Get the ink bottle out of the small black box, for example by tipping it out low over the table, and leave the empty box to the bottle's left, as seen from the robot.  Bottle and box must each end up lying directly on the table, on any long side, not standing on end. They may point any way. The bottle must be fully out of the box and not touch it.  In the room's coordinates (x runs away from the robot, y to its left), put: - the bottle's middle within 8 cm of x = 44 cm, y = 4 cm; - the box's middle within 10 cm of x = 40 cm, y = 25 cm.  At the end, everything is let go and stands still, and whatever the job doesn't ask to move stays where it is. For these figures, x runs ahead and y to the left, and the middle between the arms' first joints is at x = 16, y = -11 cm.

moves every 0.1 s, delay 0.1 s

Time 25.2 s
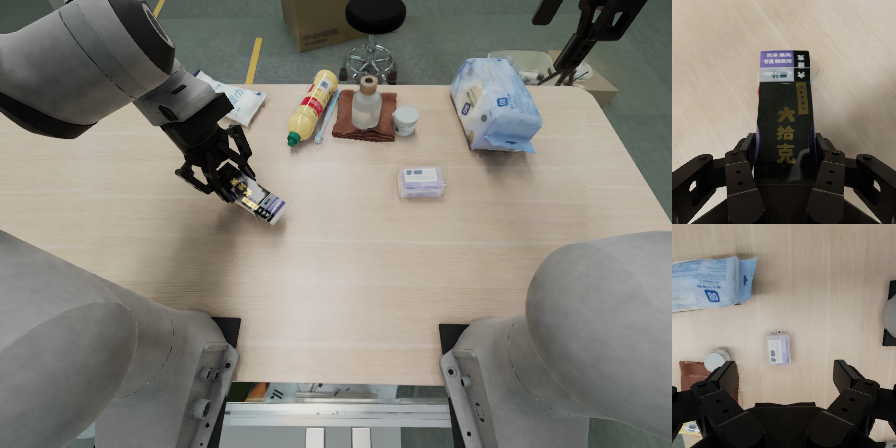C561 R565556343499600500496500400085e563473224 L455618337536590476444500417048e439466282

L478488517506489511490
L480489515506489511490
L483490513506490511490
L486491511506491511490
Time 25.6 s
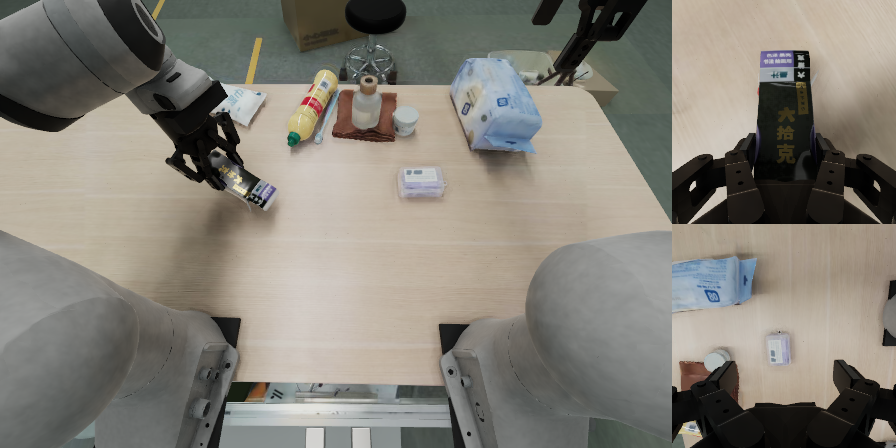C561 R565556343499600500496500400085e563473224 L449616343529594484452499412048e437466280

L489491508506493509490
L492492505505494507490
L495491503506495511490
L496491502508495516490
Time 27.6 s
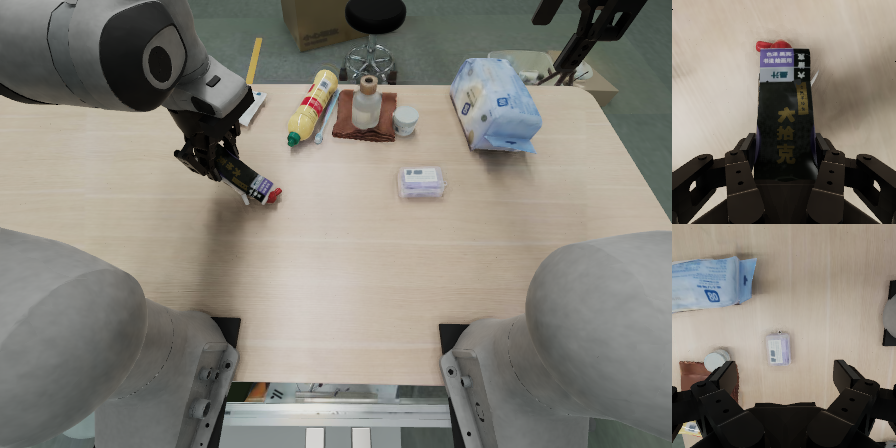C561 R565556343499600500496500400085e563473224 L448613346499600498459498409048e438465271

L498496499
L499498500
hold
hold
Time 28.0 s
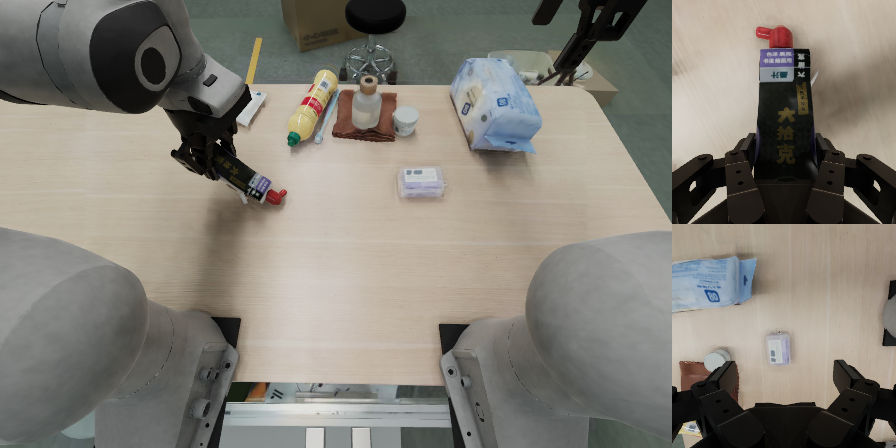C561 R565556343499600500496500400085e563473224 L447612345499600500460500408048e438464269

hold
hold
hold
L492501503499500498490
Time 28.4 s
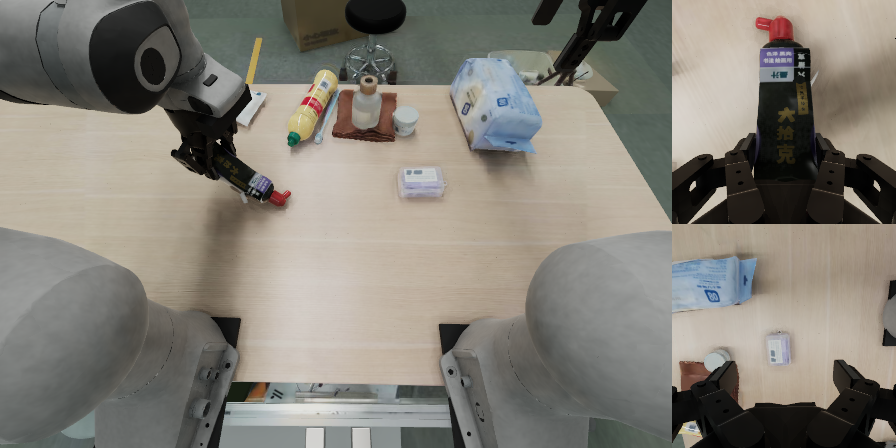C561 R565556343499600500496500400085e563473224 L447612346499600501460500408048e438464268

L484502507498500495490
L476503510496501492490
L472505514495501490490
L471507516494502490490
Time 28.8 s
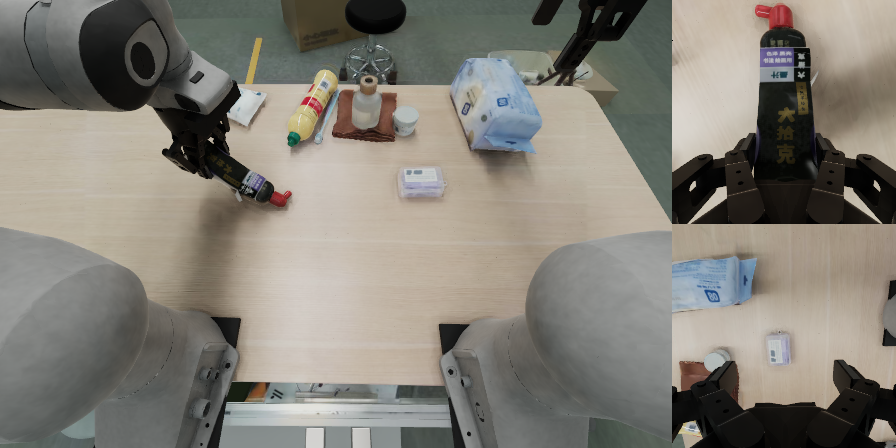C561 R565556343499600500496500400085e563473224 L443612347503600500462501408048e437464269

L472510516494503490490
L469512515492503488490
L465514513491503485490
L464514501489503482490
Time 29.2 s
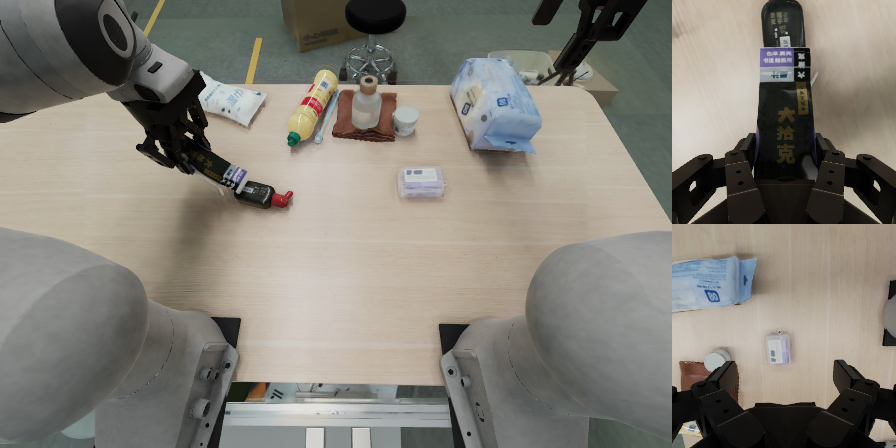C561 R565556343499600500496500400085e563473224 L433613350513599497463502407048e435465274

L463514490489503480490
L470512487491503483490
L474511480493503483490
L478511474493503482490
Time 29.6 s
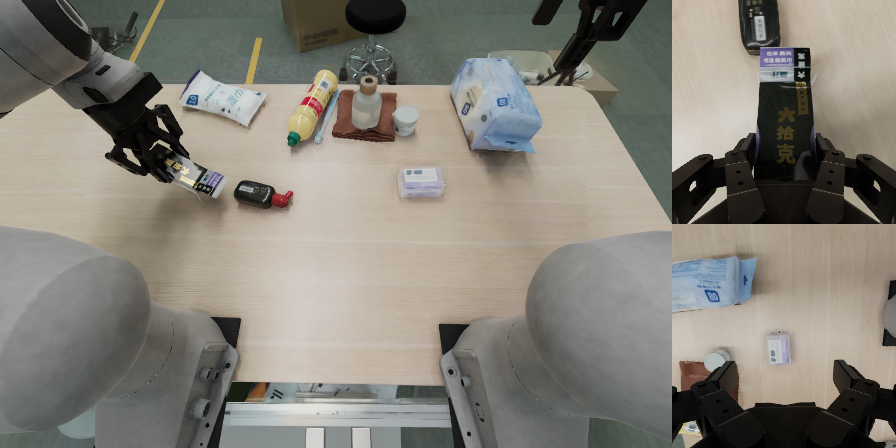C561 R565556343499600500496500400085e563473224 L422616345528595487462499407048e433467282

L482510473494503482490
L482512474494502483490
L484513479495502484490
L486513483496502485490
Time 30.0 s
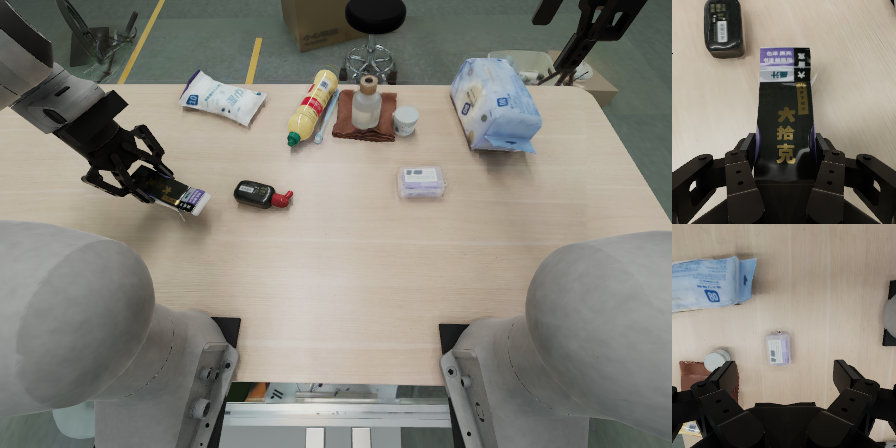C561 R565556343499600500496500400085e563473224 L416618335542589481462498408048e430468287

L488513488497502487490
L491511493498501489490
L493511498499501492490
L494511502500501493490
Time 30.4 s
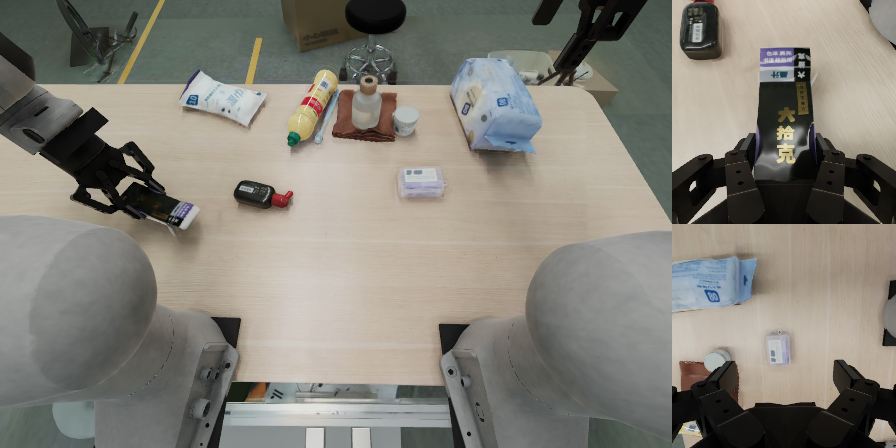C561 R565556343499600500496500400085e563473224 L413621329550584477461498408048e428471294

L495511504501501494490
L496511504501501495490
L496511504501501495490
L497511505501501495490
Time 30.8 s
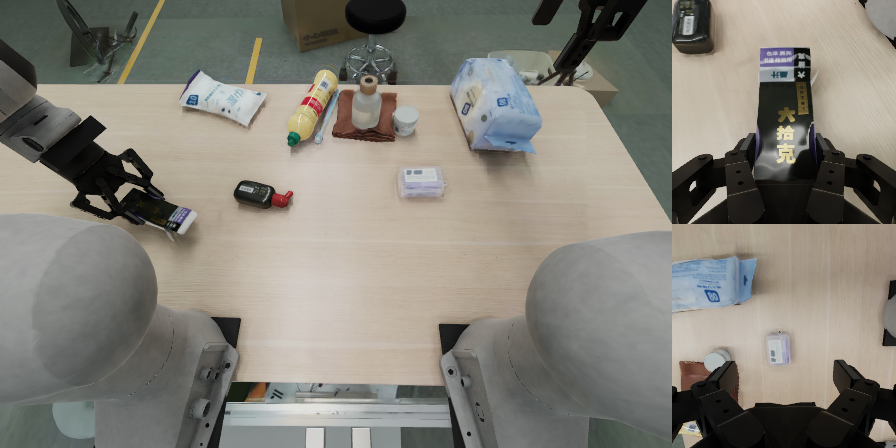C561 R565556343499600500496500400085e563473224 L412624328551582476461497408048e428473298

L497510506501501495490
L498507506502501496490
L500505507502501496490
L501503508502501496490
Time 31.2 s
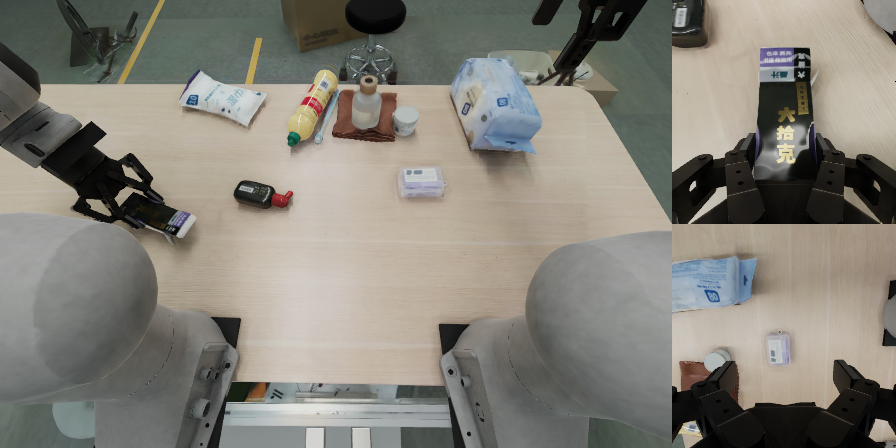C561 R565556343499600500496500400085e563473224 L411626327552582475461497408048e427474301

L501502508502501496490
L500502508502501496490
L501502508502501496490
L501502507502501496490
L501502507502501496490
L501502507502501496490
L501502507502501496490
L501502507502501496490
L500503506502501496490
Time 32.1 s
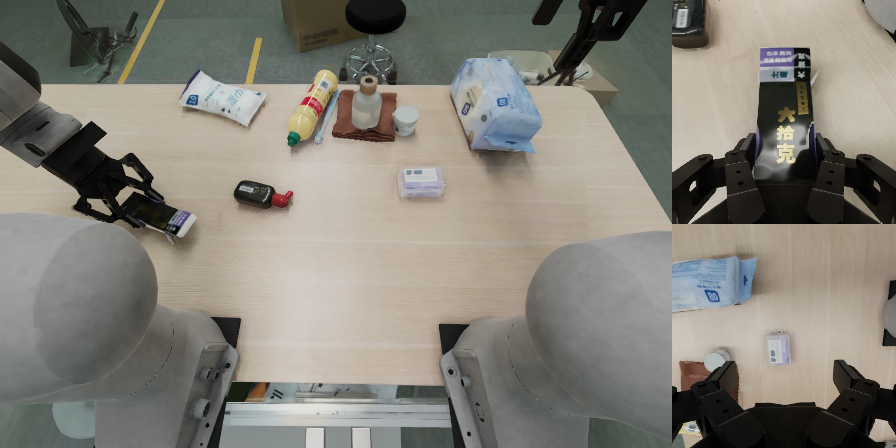C561 R565556343499600500496500400085e563473224 L411626328553582476461498408048e427474301

L499503504
L499502502
hold
hold
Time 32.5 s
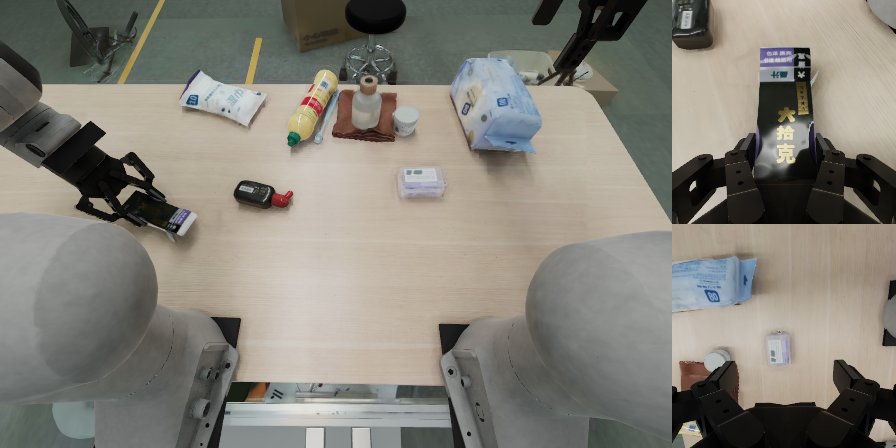C561 R565556343499600500496500400085e563473224 L411627329554580476460500408048e427476303

hold
L500499501500500500537
L500499500500500500537
L500499500500500500537
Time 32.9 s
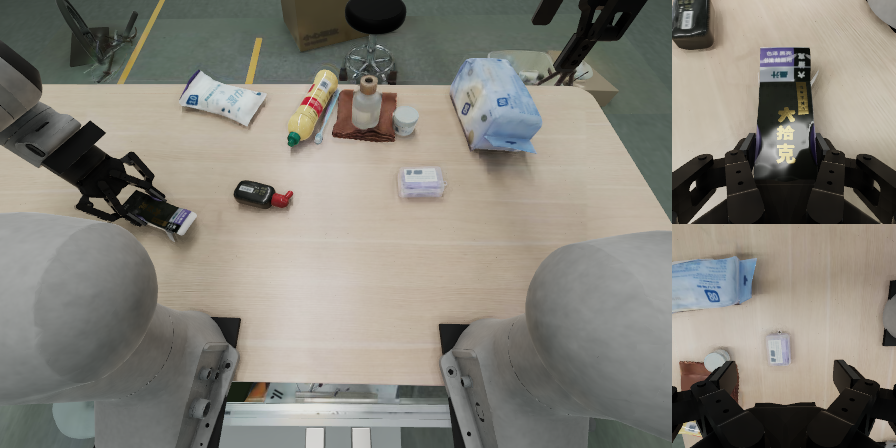C561 R565556343499600500496500400085e563473224 L411627329554580476460500408052e427476303

L499498500500500500529
L492478504500500500519
L484458507500500500510
L476439509
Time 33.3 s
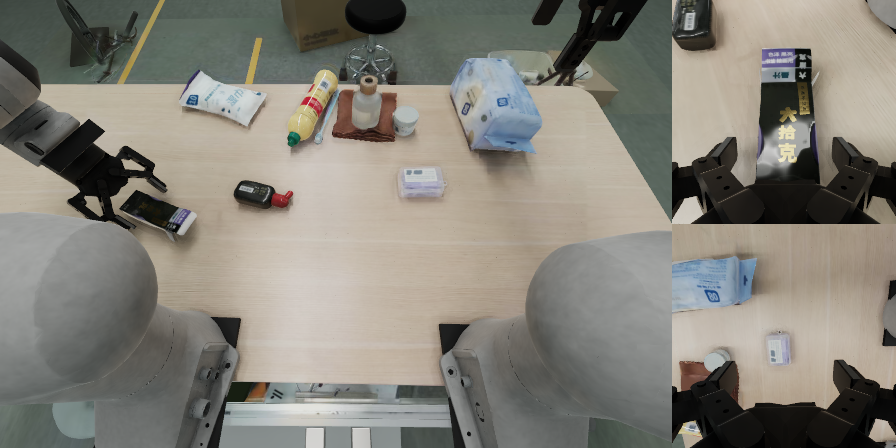C561 R565556343499600500496500400085e563473224 L410626330555580476459500409084e427475302

L472426510
L481441506
L490462501500498502500
L499482495499498502500
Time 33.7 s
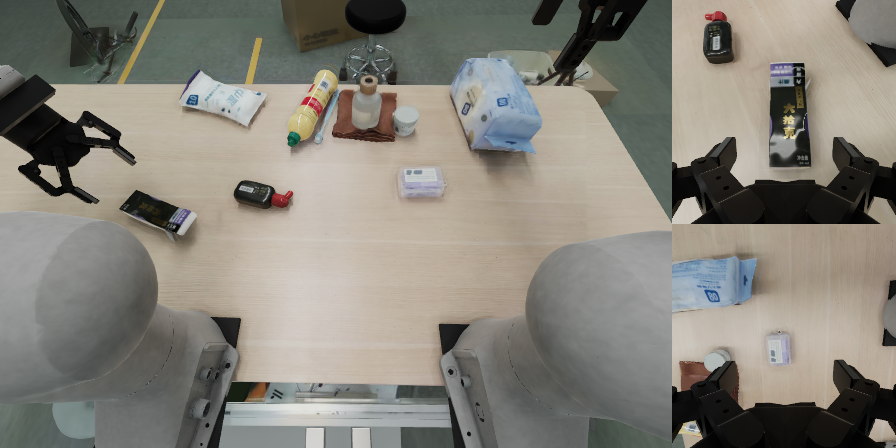C561 R565556343499600500496500400085e563473224 L402609334556580477459502409085e426471292

L502494492497499502500
L503498491496499502500
L502498492496499502500
L502498492497500502500
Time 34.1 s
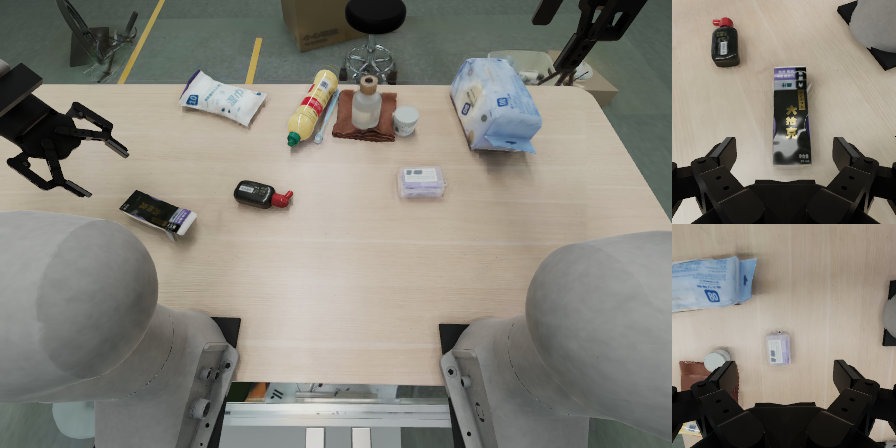C561 R565556343499600500496500400085e563473224 L402607334556580478460503408085e426469289

L501498493497500503500
L501498493497500503500
L501498493497500503500
L501498493497500503500
L501498493497500502500
L502498495
L503497495
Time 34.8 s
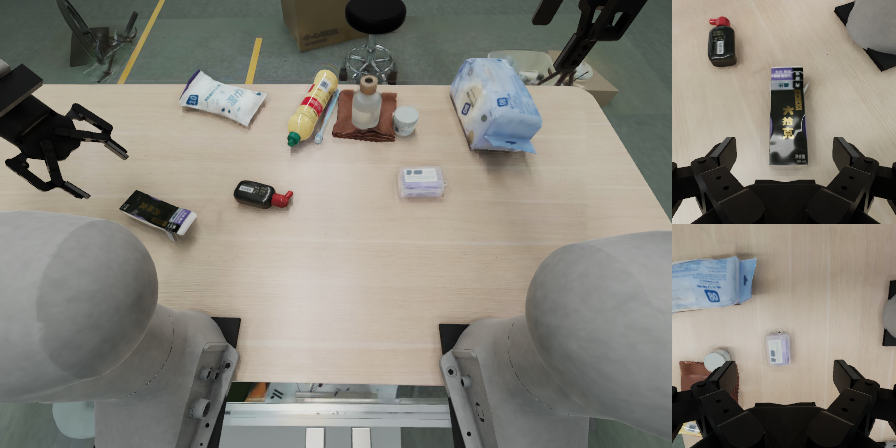C561 R565556343499600500496500400085e563473224 L402607334556580477460502409085e426469289

L503497495
L503497495
L503497496
L502497496
L503497497
L503497497
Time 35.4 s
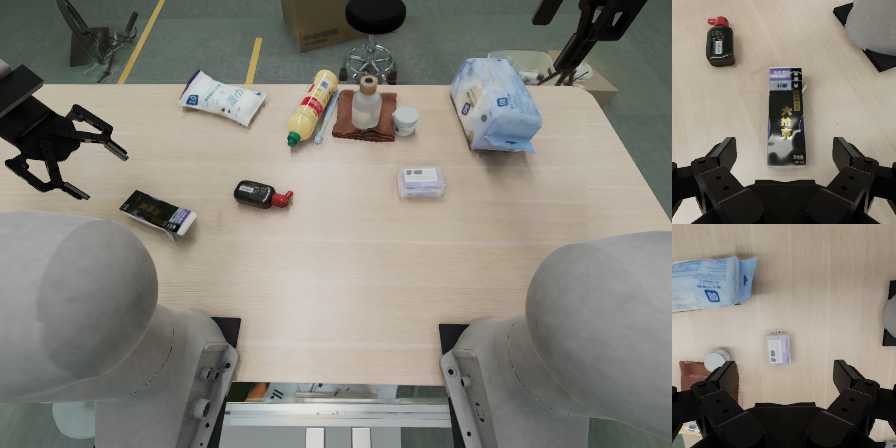C561 R565556343499600500496500400085e563473224 L402607333555580476460501409085e426469289

L503497498
L503497498
L503497498
L503497498
L503497498
L502497498
L501498499
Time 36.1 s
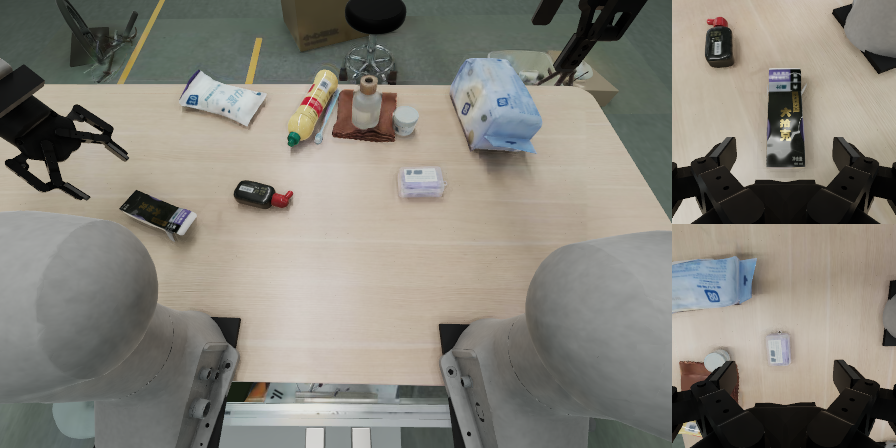C561 R565556343499600500496500400085e563473224 L402606333555580476460500409085e426469288

hold
hold
hold
hold
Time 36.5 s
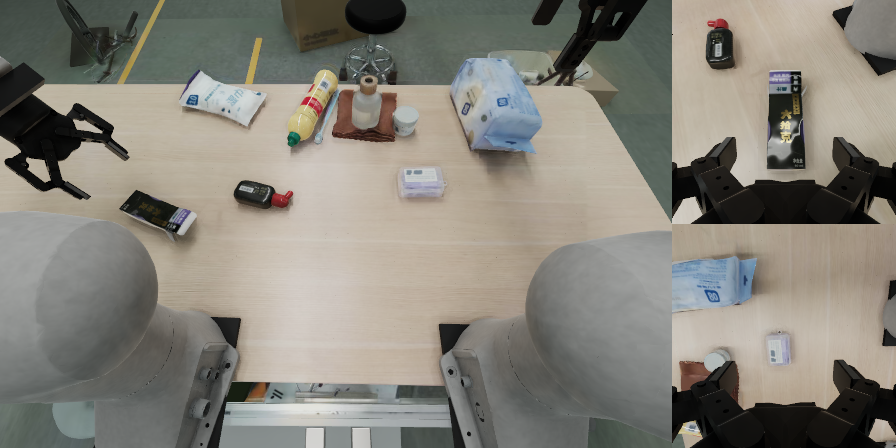C561 R565556343499600500496500400085e563473224 L403606333555580476460500408085e426469287

hold
hold
hold
hold
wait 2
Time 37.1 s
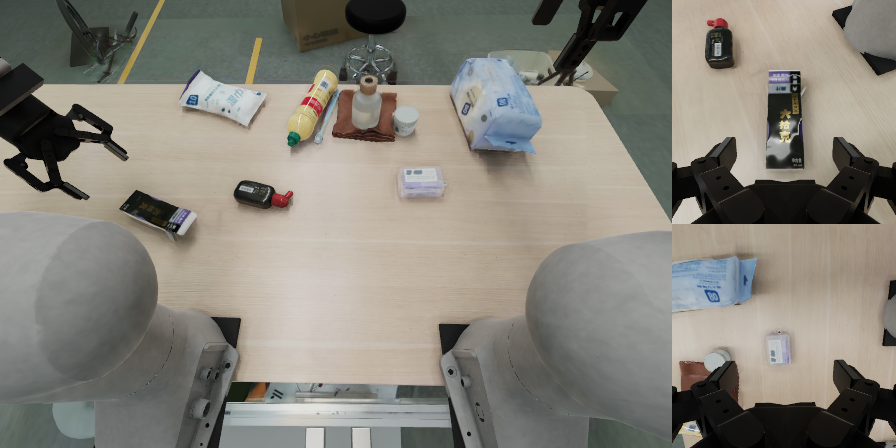C561 R565556343499600500496500400085e563473224 L403606332555580476460500408085e426469287

hold
hold
hold
hold
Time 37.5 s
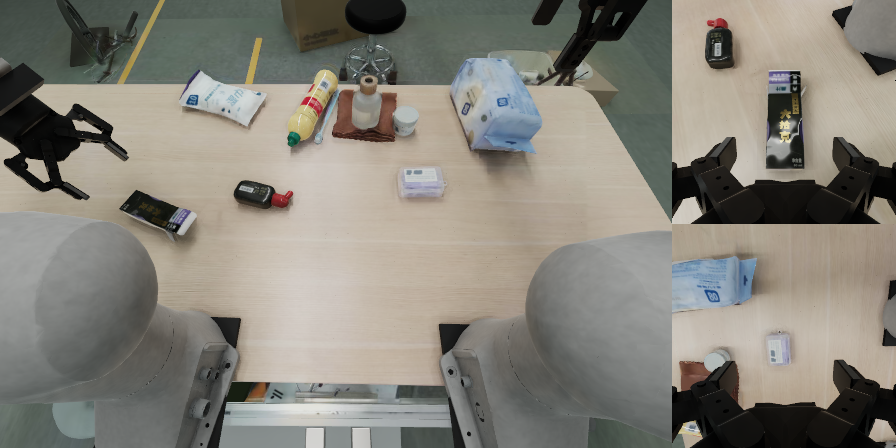C561 R565556343499600500496500400085e563473224 L403606332555580476460500408085e426469287

done
